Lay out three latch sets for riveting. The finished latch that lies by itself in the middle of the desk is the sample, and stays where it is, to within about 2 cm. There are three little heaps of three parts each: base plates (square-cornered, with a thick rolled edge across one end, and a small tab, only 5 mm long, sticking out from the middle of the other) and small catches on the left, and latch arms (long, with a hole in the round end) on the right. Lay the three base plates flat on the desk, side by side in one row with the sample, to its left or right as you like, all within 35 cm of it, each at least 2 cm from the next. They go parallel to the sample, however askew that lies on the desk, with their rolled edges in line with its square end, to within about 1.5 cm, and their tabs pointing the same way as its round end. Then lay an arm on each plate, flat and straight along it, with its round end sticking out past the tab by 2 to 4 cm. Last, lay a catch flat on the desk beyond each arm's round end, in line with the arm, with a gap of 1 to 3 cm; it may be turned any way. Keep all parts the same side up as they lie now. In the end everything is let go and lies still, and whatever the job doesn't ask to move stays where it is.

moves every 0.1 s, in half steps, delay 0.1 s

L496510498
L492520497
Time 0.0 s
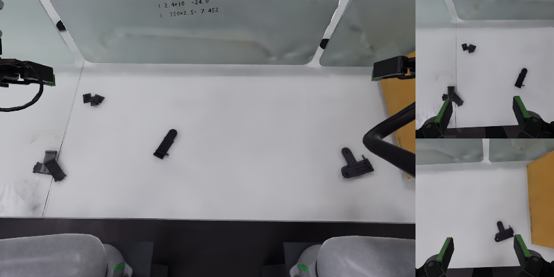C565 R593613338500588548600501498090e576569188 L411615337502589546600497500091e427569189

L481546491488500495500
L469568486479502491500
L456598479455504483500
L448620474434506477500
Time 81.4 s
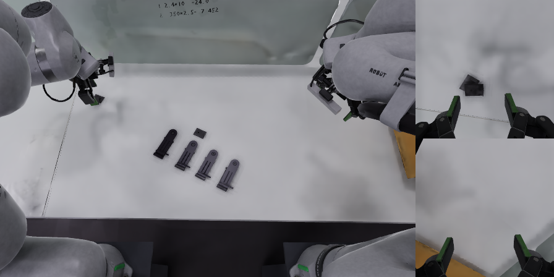C565 R579655344500600500437500578090e590545233 L401699385500600501521501402070e422558297

L481534519
L493518515
L497506512
L495500510
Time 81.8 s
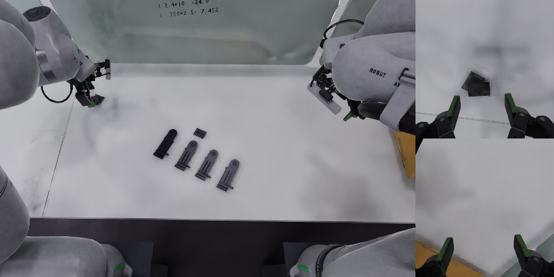C565 R579655344500600500437500578090e590545233 L399704386500600499521499402070e421561301

L495500508
L494500506
L496502502
hold
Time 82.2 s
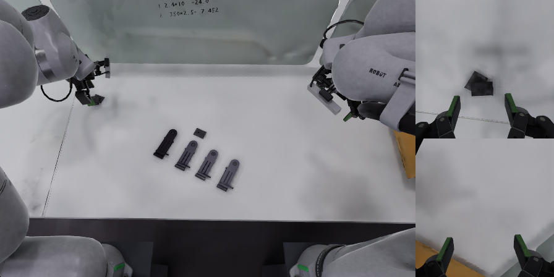C565 R579655344500600500437500578090e590545233 L398703388500600500521500402070e420562301

hold
hold
hold
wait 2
L500512498506506500485
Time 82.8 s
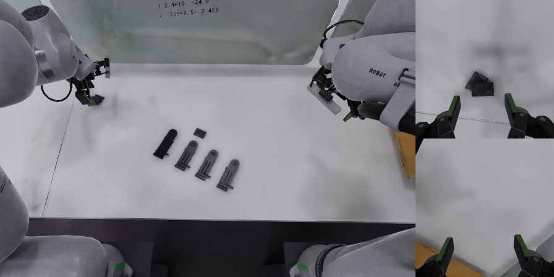C565 R579655344500600500437500578090e590545233 L398704388501600500521500402070e420562302

L500526498512510497485
L500534498512508497488
L500538496508504497500
L500528496
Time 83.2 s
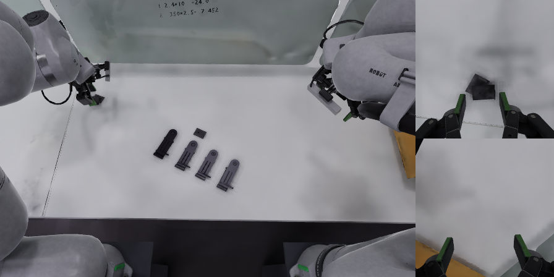C565 R579655344500600500437500578090e590545233 L398707388502600503517502401055e419563303

L502518500
L502510502
L502504502
hold
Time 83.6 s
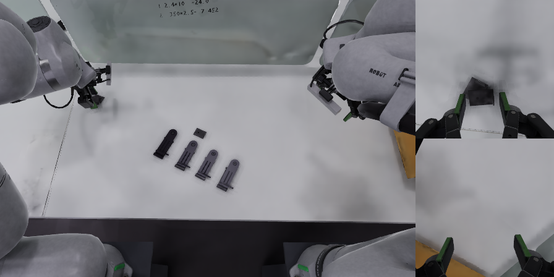C565 R579655344500600500437500578090e590545233 L398710387502600503516502401055e418564304

hold
hold
L500502502
L500504500
L500504498502500500460
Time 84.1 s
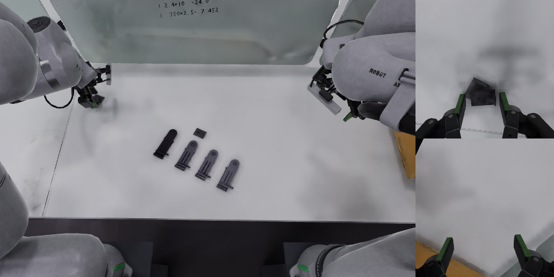C565 R579655344500600500437500578090e590545233 L398710388502600504517504401055e418564304

L500504496502500500460
L500502498502500500460
L500500498500500500460
L502500498500500500462
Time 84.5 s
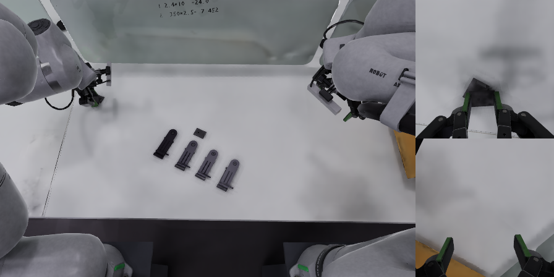C565 R579655344500600500437500578090e590545233 L398710388502600505517505402037e418564304

L502500498500500500462
L502500498500500500462
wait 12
L500490500
L500482500
L500462500
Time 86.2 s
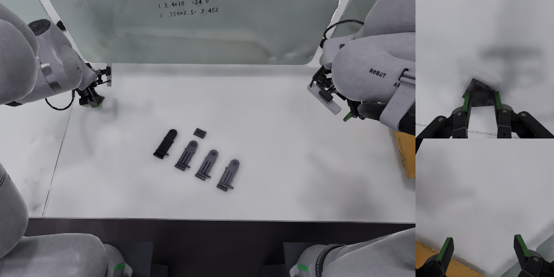C565 R579655344500600500437500578090e590545233 L399710387502600505517505402037e418564303

L498444500
L524432492
L547426481
L589434462496494502490
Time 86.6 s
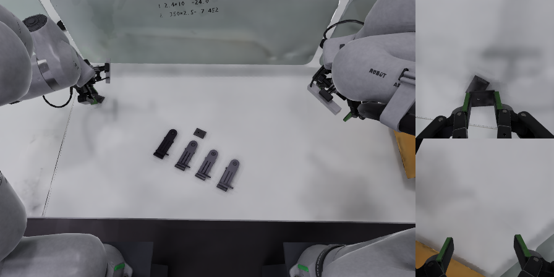C565 R579655344500600500437500578090e590545233 L401704388503600507516506402037e420561300

L623442449496488502490
L648454437494476502490
L656462433494464502490
L653470431494454504490
